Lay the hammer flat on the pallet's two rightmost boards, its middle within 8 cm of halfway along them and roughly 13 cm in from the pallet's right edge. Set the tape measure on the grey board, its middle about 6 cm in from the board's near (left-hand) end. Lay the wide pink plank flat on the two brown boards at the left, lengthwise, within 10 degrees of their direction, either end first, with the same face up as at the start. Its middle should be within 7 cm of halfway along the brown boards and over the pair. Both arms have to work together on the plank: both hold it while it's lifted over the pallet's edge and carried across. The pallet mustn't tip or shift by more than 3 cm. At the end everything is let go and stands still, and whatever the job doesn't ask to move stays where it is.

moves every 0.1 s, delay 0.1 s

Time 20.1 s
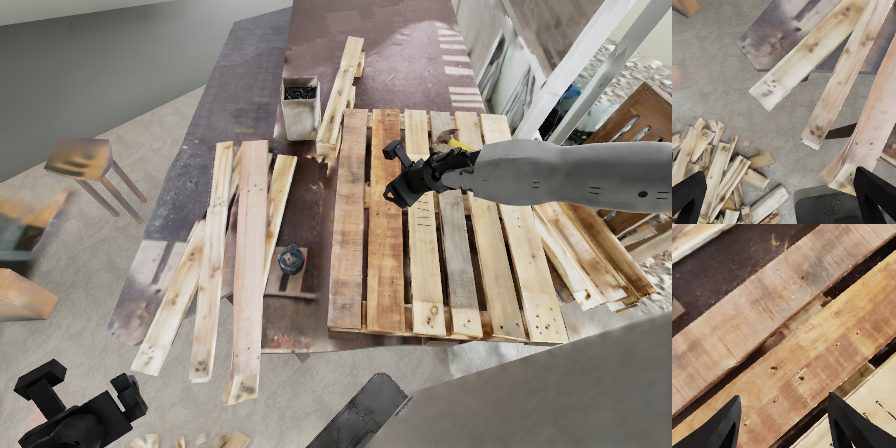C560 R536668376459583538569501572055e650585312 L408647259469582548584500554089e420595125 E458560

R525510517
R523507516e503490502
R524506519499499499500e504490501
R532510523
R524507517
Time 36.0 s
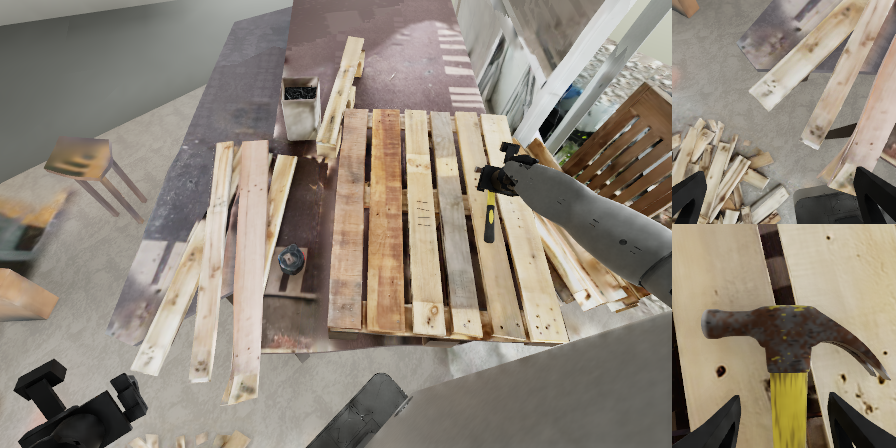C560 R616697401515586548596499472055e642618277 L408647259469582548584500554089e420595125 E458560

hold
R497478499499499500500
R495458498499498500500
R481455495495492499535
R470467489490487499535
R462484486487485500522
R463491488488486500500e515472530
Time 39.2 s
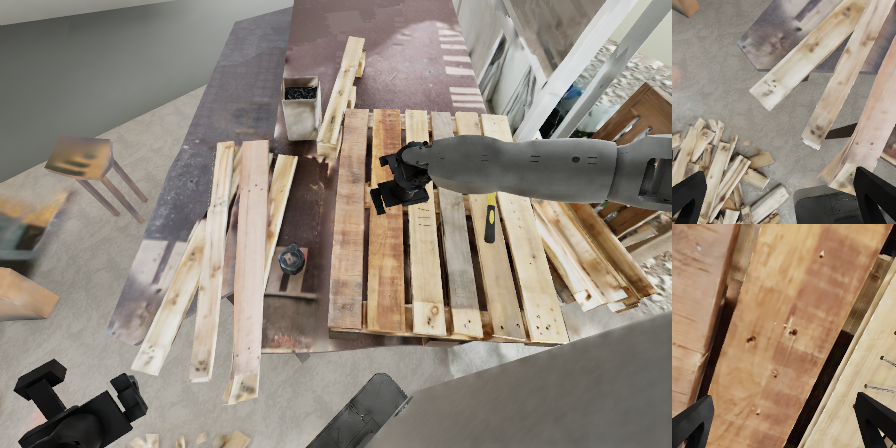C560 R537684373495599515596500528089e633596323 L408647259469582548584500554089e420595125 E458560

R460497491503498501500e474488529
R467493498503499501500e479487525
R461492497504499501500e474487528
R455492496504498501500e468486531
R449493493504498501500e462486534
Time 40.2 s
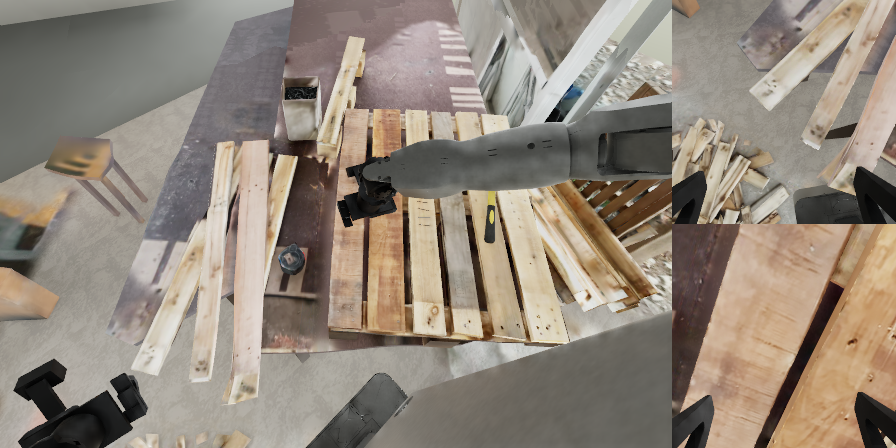C560 R516686366494598518595500531089e618591337 L408647259469582548584500554089e420595125 E458560

R443493491505497501500e448486531
R438493490505497501500e443486531
R434493489505497502500e437487530
R443493492505497501500e447489524
R442496490505497501500e445493521
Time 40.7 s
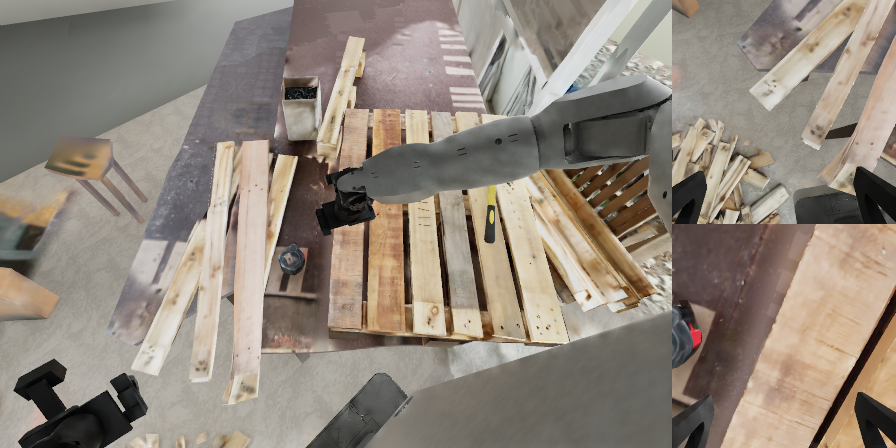C560 R503686361493598520594500534089e605589344 L408647259469582548584500554089e420595125 E458560

R441499490504498502500e444497516
R441502488504498502500e444502512
R458499491503498502500e462502506
R470505491
R478514492
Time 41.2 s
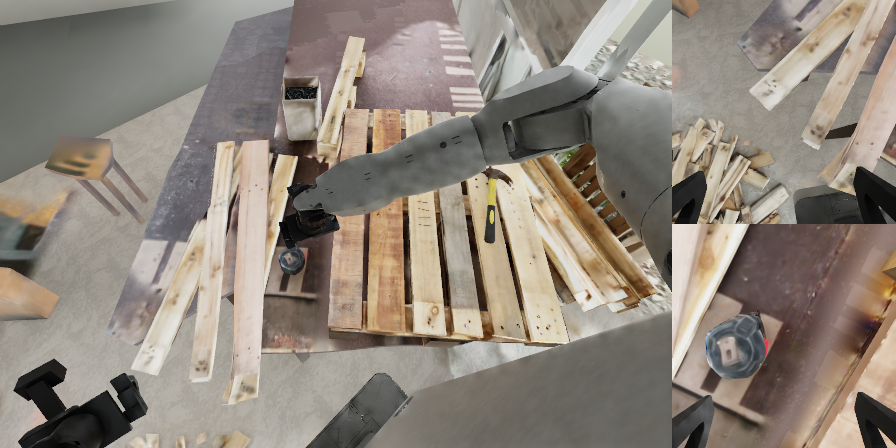C560 R481688355489596524593501537089e585590349 L408647259469582548584500554089e420595125 E458560

R477520491
R481515486
R485514487
R488513492
R492513496e492514491
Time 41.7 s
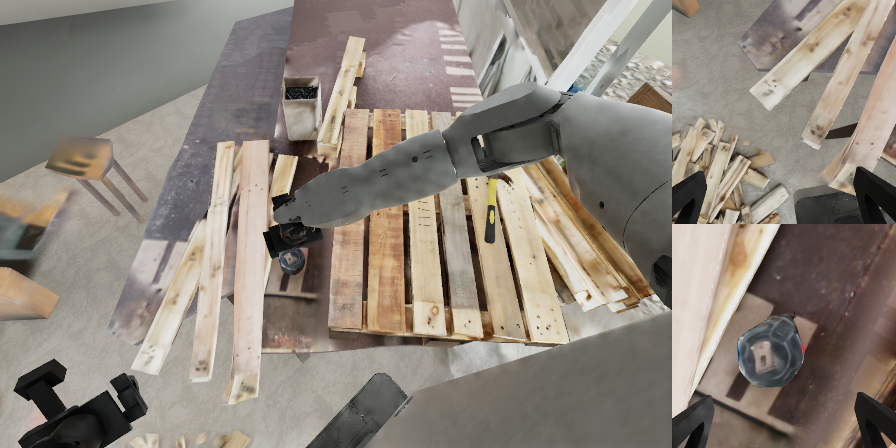C560 R472694352490597524593501536089e575595347 L408647259469582548584500554089e420595125 E458560

R493511494e494514491
R496511492
R497509493
R496507495
R497506496
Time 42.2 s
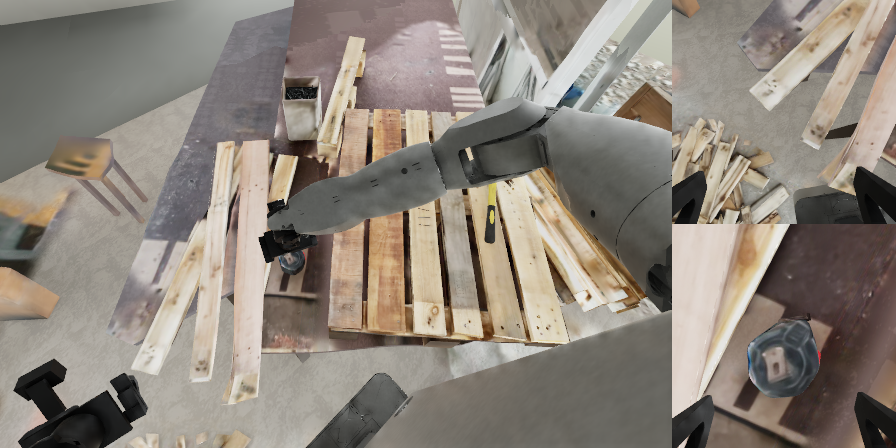C560 R468698350490596524593501536089e572599344 L408647259469582548584500554089e420595125 E458560

R497506496
R497506497
R499504498e500507495
R500502498e502506495
R503503497
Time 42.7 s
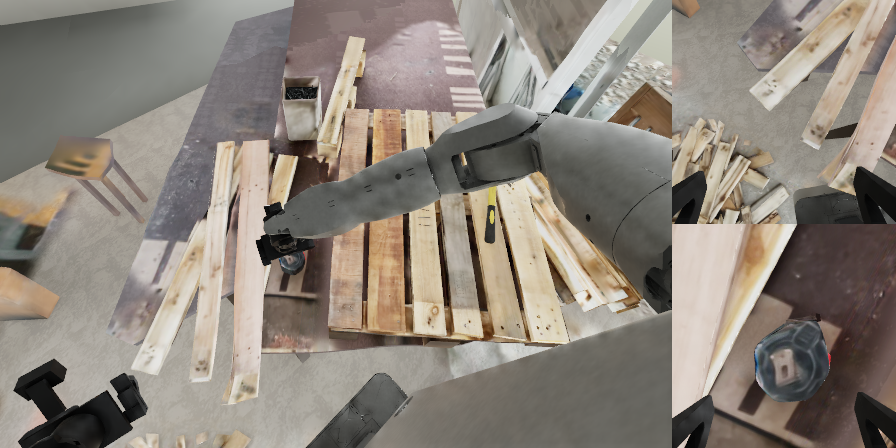C560 R466700349490596525593501536089e570601343 L408647259469582548584500554089e420595125 E458560

R503502499
R503501499
R502501499
hold
hold
hold
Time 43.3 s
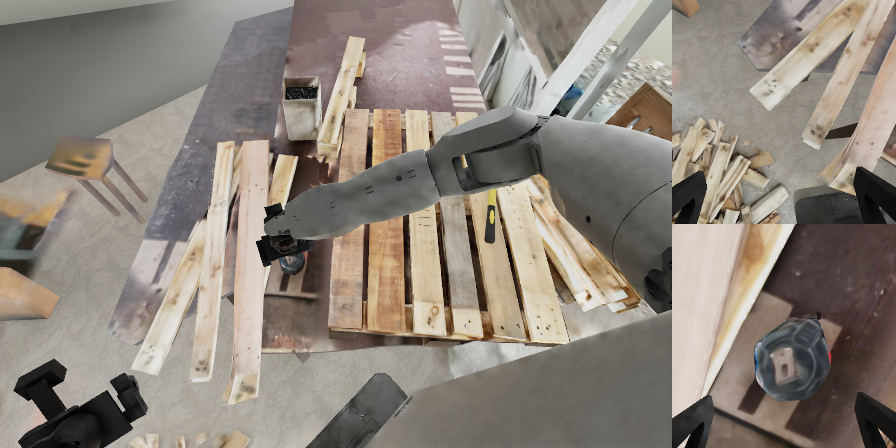C560 R467701349490596525593501536089e570602342 L408647259469582548584500554089e420595125 E458560

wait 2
R502513503
R505527507
R505523504
R505521499e501515488
R499519499e500516486
R500522498
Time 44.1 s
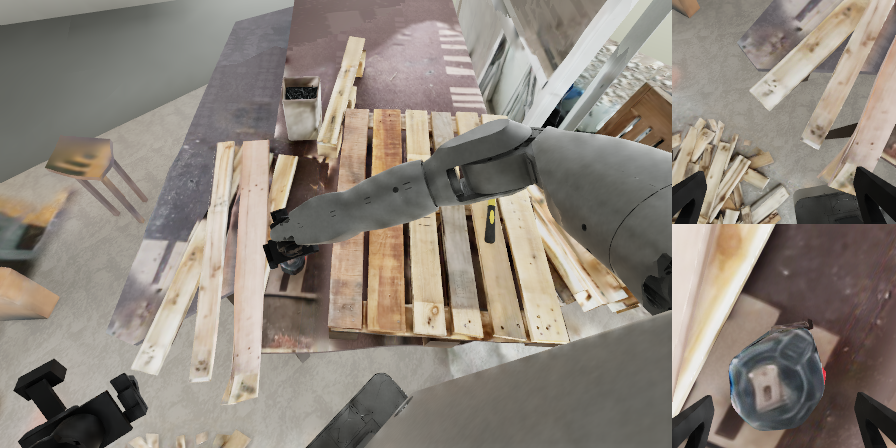C560 R468710352491596525593500536089e569606339 L408647259469582548584500554089e420595125 E458560

R503515496
R501511497
R498509500
R497508501
R498507499
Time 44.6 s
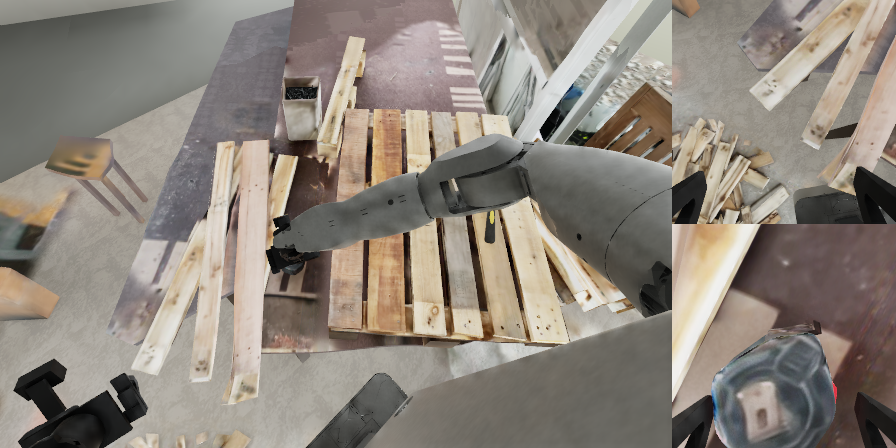C560 R469718351491596525593499536089e568610336 L408647259469582548584500554089e420595125 E458560

R499505499
R499505500e500505494
R499505500e500506494
R500506498
R500504498
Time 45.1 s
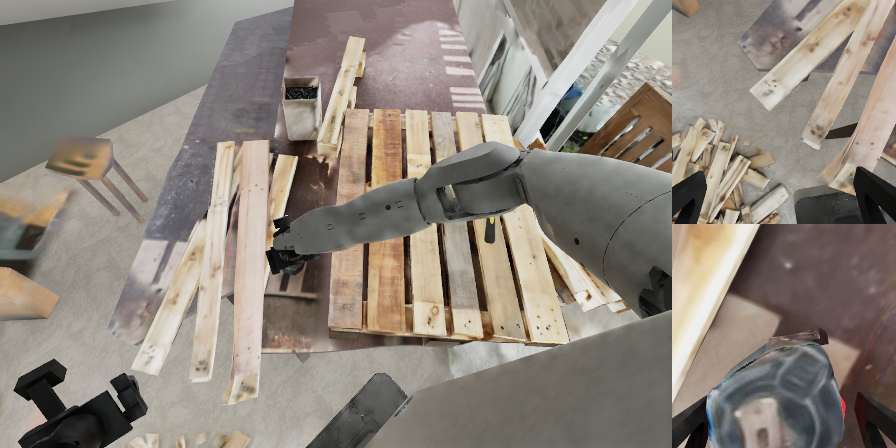C560 R469721352491596525593500536089e567612334 L408647259469582548584500554089e420595125 E458560

R499502499
R499501500500499500460
R499500500500499500460
R499499500500500500460
R499499500500500500460
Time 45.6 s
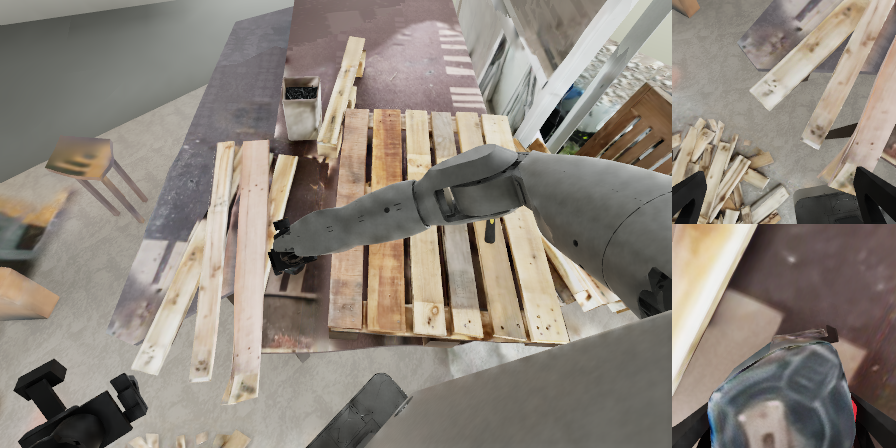C560 R469722351491596525593500536077e567613334 L408647259469582548584500554089e420595125 E458560

R499499500500500501460
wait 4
R501478499
R502457498
R507441499
R508433508
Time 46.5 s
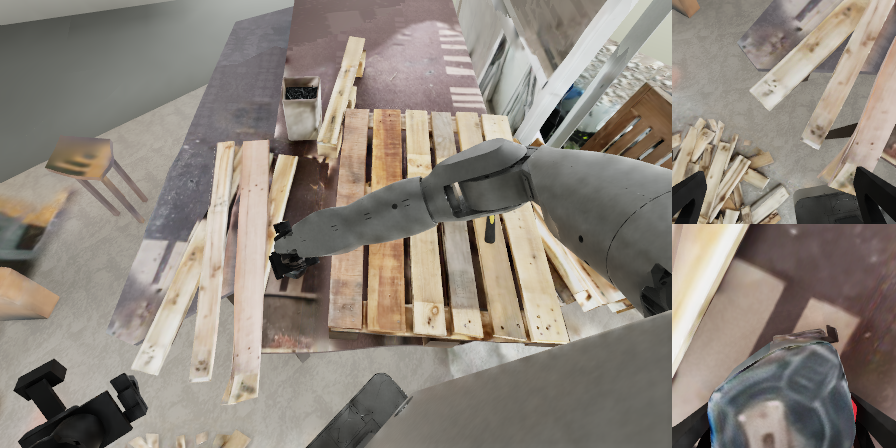C560 R471715346491597523593499538077e570610336 L408647259469582548584500554089e420595125 E458560

R515434505
R521435502e515430542
R529447497e521441532
R535454493e528450524
R539463491e534461515
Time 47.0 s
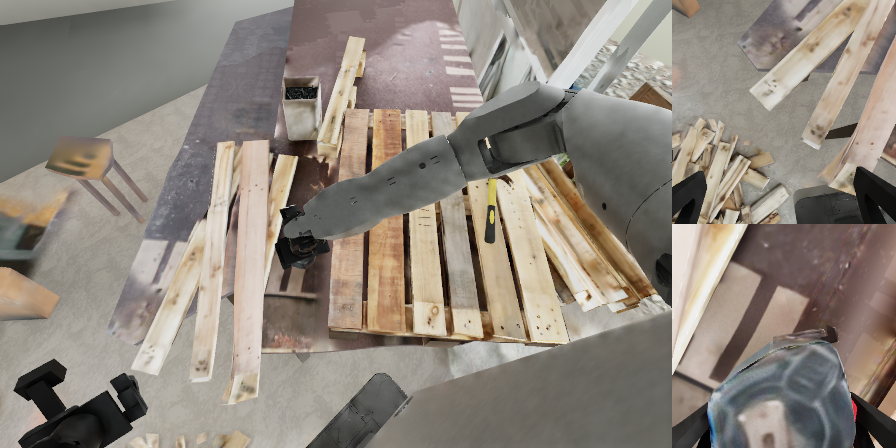C560 R480695344491597523593500538077e579593348 L408647259469582548584500554089e420595125 E458560

R526476501
R522489501
R526495492
R533495486
R525496493
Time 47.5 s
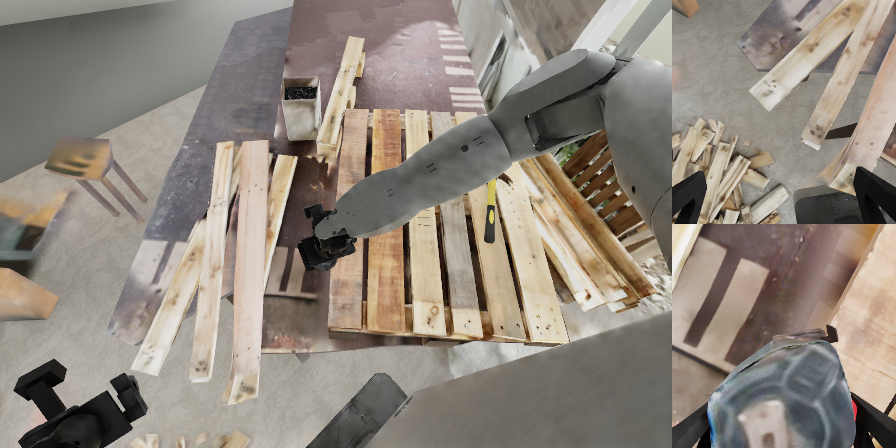C560 R494688340490596524593500537077e592583351 L408647259469582548584500554089e420595125 E458560

R525496494
R528495491e530500491
R532494486e537501487
R529499490
R533502488
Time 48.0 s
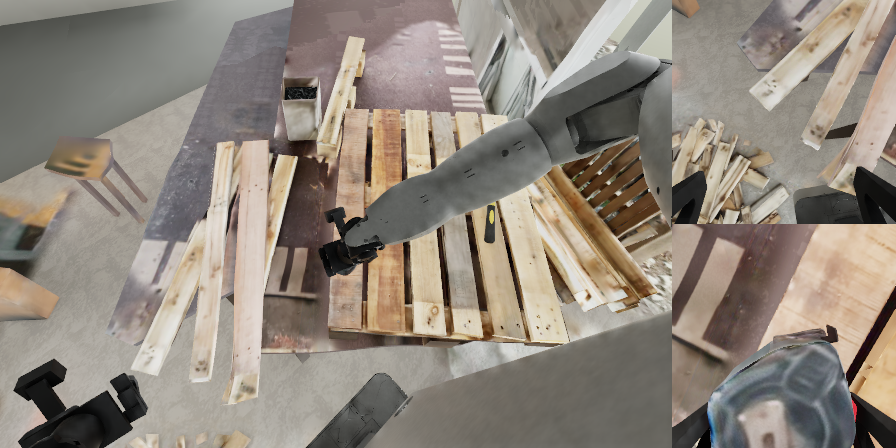C560 R504686337488596525593502537077e603583348 L408647259469582548584500554089e420595125 E458560

R532499488
R531494489e536498484
R524495494e530503484
R530498490e533501482
R541501482
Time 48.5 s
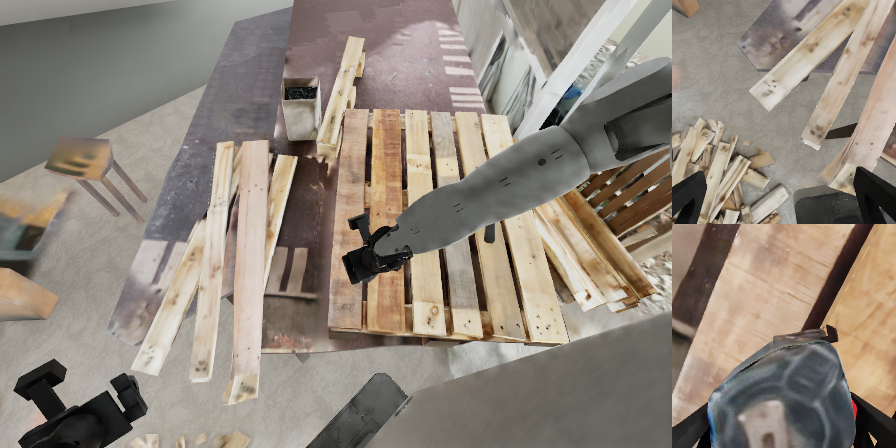C560 R519687332488596526593502537077e617581343 L408647259469582548584500554089e420595125 E458560

R546501480
R531499490
R523495494e523493487
R523494494e525491485
R536496484e531486483
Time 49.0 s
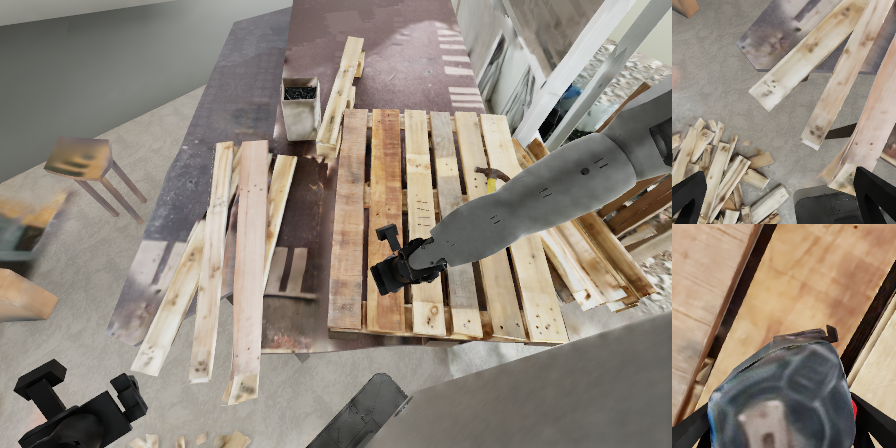C560 R533687327489596525593501537077e629578337 L408647259469582548584500554089e420595125 E458560

R540501483499500497490e525486486
R540501486499501497490
R531497490
R531494488
R526496493
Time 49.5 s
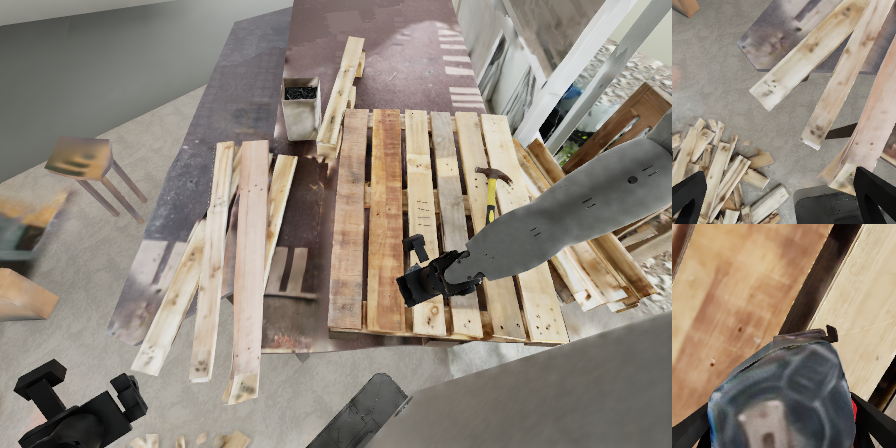C560 R549688319489596524593501537077e639572332 L408647259469582548584500554089e420595125 E458560

R527497492
R528496491
R532496487
R527497493
R528498492
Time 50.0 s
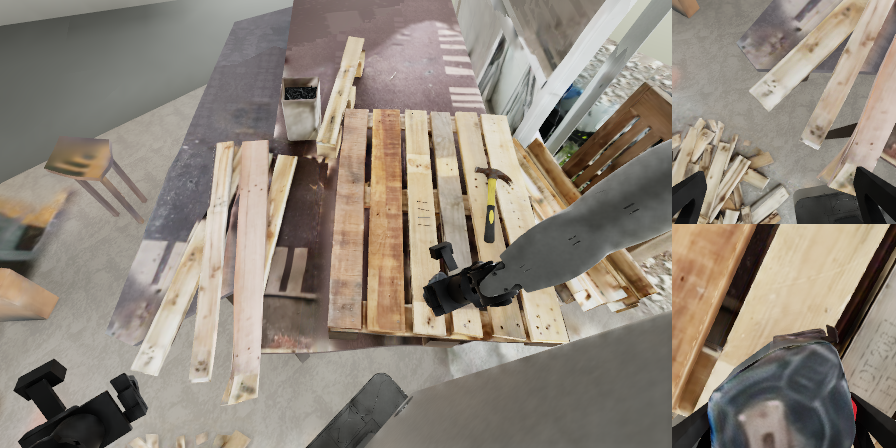C560 R564688314490597524593500537077e646564328 L408647259469582548584500554089e420595125 E458560

R525497492
R526498490
R524498494
R516504495
R508508498
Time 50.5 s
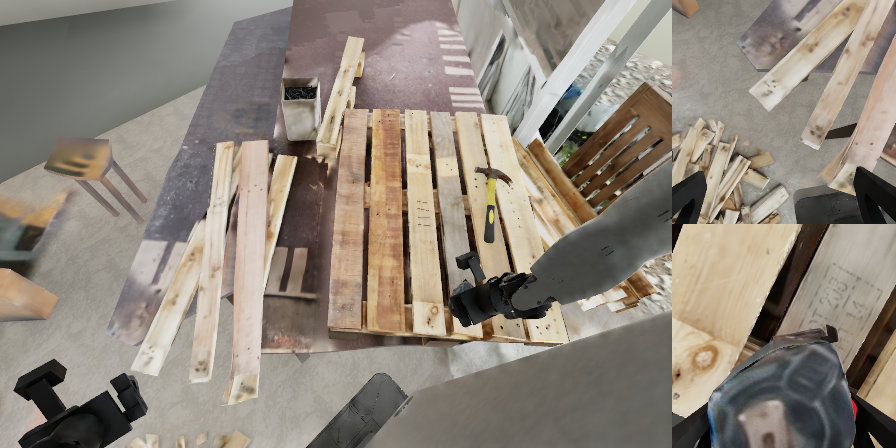C560 R577689309491597524593500537077e650558325 L408647259469582548584500554089e420595125 E458560

R505509501
R504507499
R503505499
R501505500
R499505501
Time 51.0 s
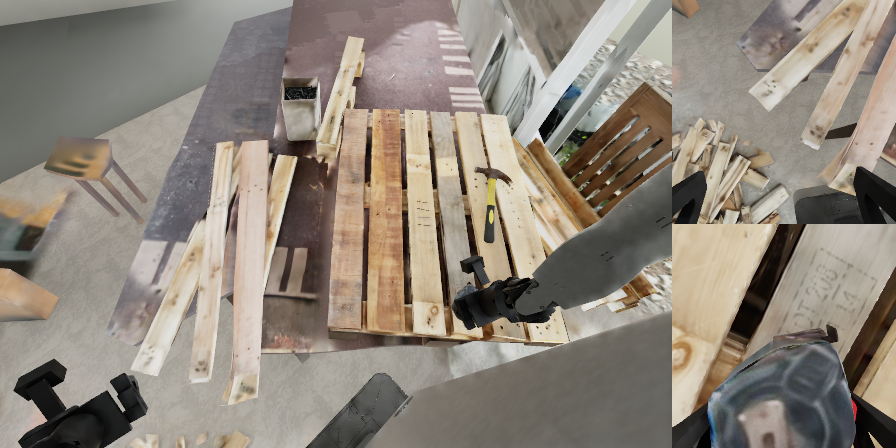C560 R580693309491597524593500537077e650559325 L408647259469582548584500554089e420595125 E458560

R498504501e502506496
R498503501e502505496
R500504499
R505505494499500499514
R503502496499500499514
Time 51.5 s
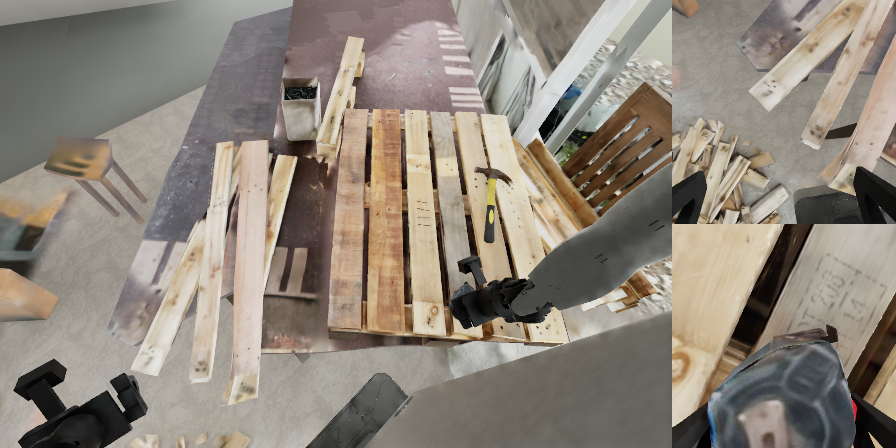C560 R579695309490596525593500537077e649561325 L408647259469582548584500554089e420595125 E458560

R500499499500500499513
hold
hold
hold
hold
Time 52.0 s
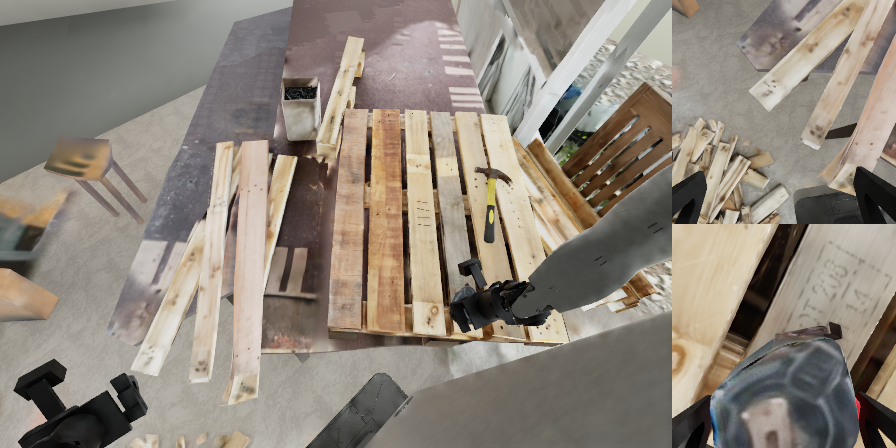C560 R579696309490596525593500537089e649561325 L408647259469582548584500554089e420595125 E458560

hold
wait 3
R499484500 L503503505500502500500
R499469501 L506507510500503500500
R498462503 L508510512500503500500
R490467510 L508508515501503500500e498509513
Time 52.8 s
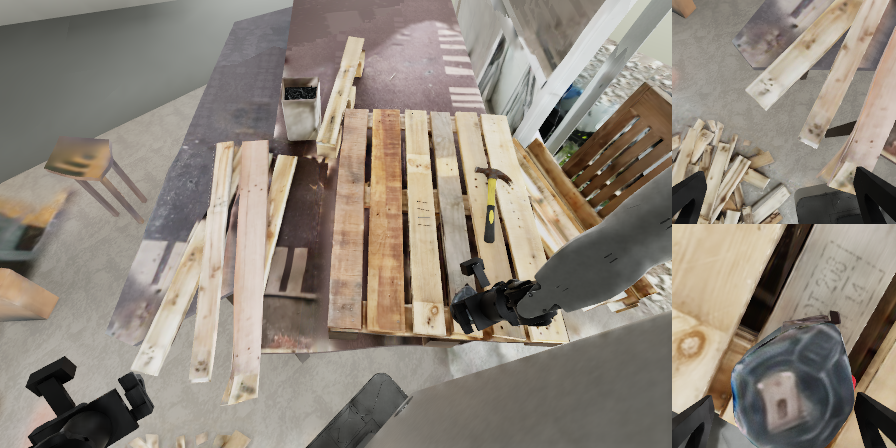C560 R578689307490597524593500537089e650558325 L409649260470582548585501552089e421597126 E458560

R478472513501501501500 L507509516500504500500e496507514
R469474513501501503500 L506508517501504500500
R467484514502501503500 L503505518501503501500
R466494514 L508509516500503500500
R462500515501501502500 L510511516500504499500e497507515
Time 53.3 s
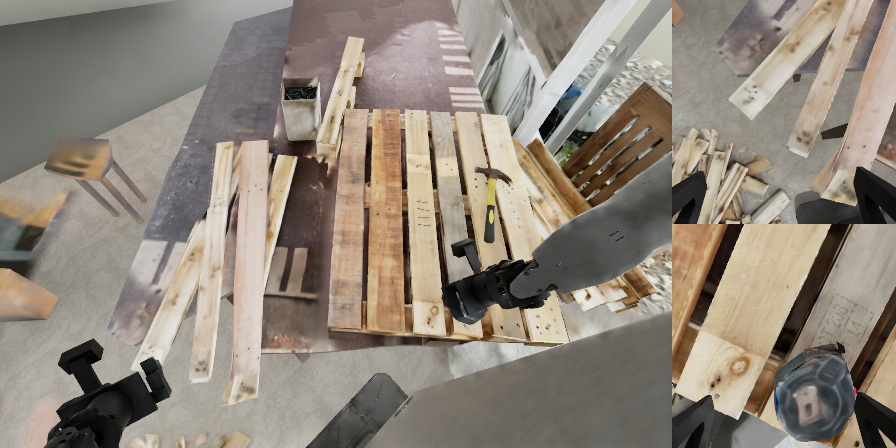C560 R569679313490596526594500535089e650554325 L413655267472582550588501547089e421603132 E458560

R472500509 L505505511e493499510
R475500510501501502500 L501502512501502500500
R473502513 L499503514501502502500
R464503516502501501500 L505510515500503501500
R469500511502500503500e490522502 L509507511
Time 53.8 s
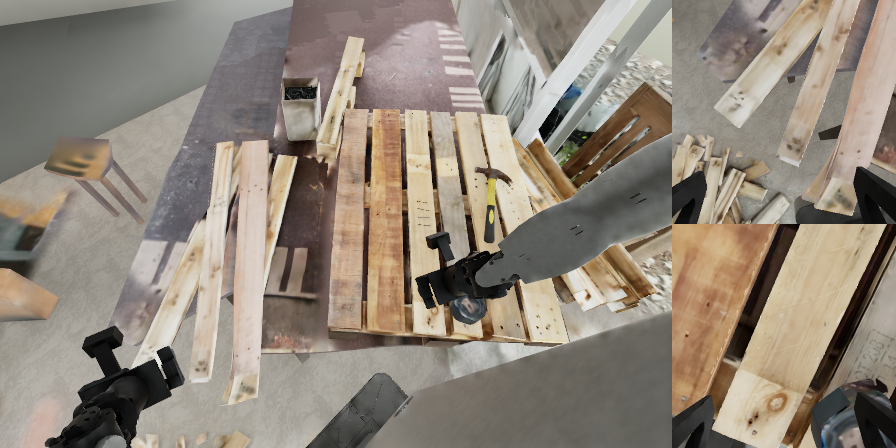C560 R555680318490596528594500533089e645564328 L415659273475582551590501543089e420606137 E458560

R473500509501501502500e490521501 L507505511500502499500e494499510
R476504508 L505507513500503500500e493498512
R471508508500501500500 L503507516501503501500
R475504504 L498501512
R473500509 L506505512501502499500
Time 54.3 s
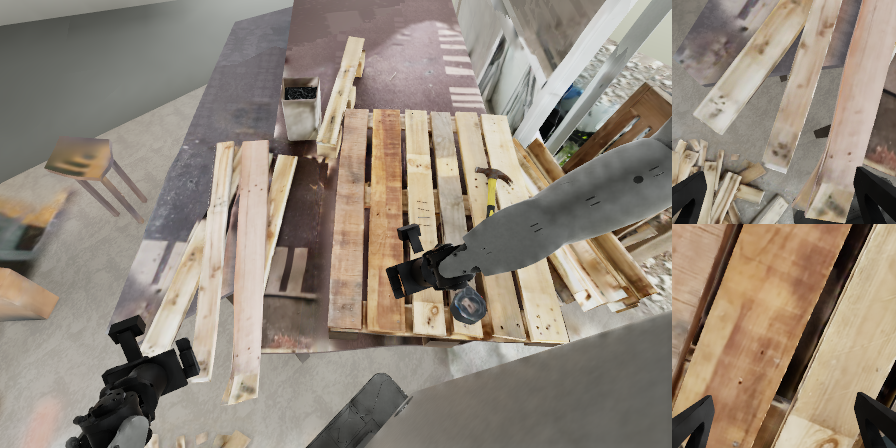C560 R541681323488595530595502532089e639575330 L419664278477582552592501538089e419608143 E458560

R470500514502501501500 L509509512500503499500e496501512
R460500521503502502500 L508511515500504500500e495502516
R462497519503502503500e462499528 L503502513
R455497524503502503500e453498533 L500500513501501501500
R447498528504502503500e445499536 L505506513501502500500
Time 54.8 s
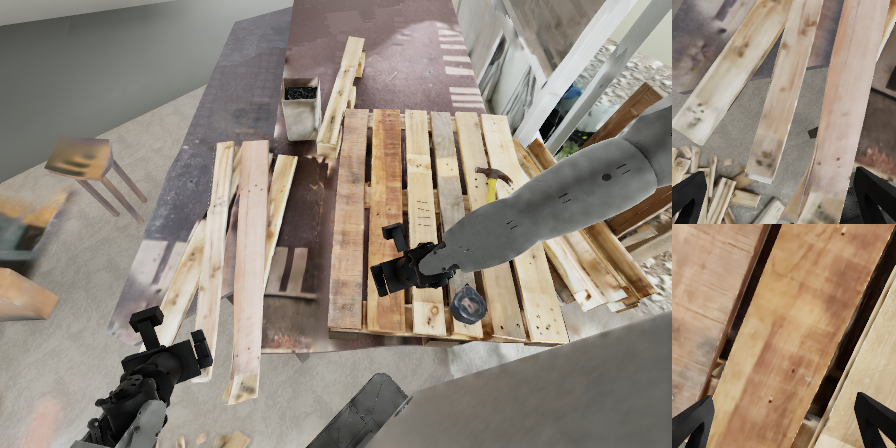C560 R533683325487595530595503531089e631579335 L423669283481583553594500534089e419610148 E458560

R439498531504502503500e438500537 L508510516500504500500e497503516
R445497529504502503500e445499532 L507507511e494498512
R440497531504502503500e441500532 L503503513501502500500
R437497532505502503500e439501530 L501503516502502501500
R434497533505502503500e438502527 L505509516501503501500
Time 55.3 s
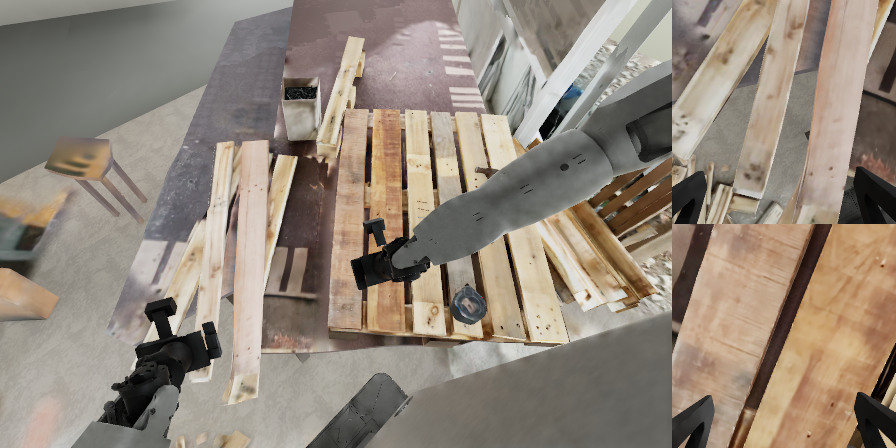C560 R524685329487594531595504529089e621580341 L426673288484583554596500529089e418612153 E458560

R446495526504501503500e452501520 L509507511
R449495524504501503500e457502515 L508506511500502499500e495498513
R456497520503501502500 L506507513500503500500e494497515
R460499517 L503507517500503501500
R475499510501500501500 L500501514
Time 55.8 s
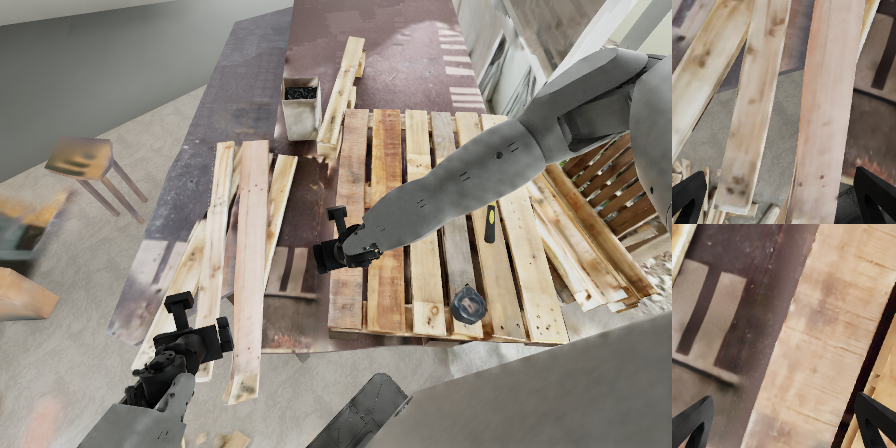C560 R500685340485592536596505527089e599582349 L429679294486583554597500524089e417614159 E458560

R474499511501501502500e482506501 L507504513501503499500
R470500513501501502500 L509509512501504499500
R466504516502501501500 L507511514500503500500
R475501506 L505504512e496498514
R474500506500500501500 L507504513501502500500e495497515
